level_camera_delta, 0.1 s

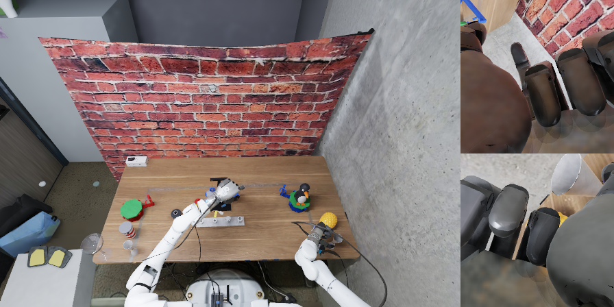R 528 1222 462, 96 26 -11, -12 2 -99, 65, tips -75 -127 230, -71 -208 230, -30 -140 134, -6 -137 140, 10 -146 127. L 41 1059 642, 32 80 51, 46 -60 65, 32, tips -60 150 218, -59 191 219, -28 154 120, -7 157 116, 12 162 110. Camera 1339, -1 76 65, 100 1 0

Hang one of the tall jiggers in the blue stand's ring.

R502499501500500500499m500500500l500500500 L500500500500500500502t500500500i500499500m500500500
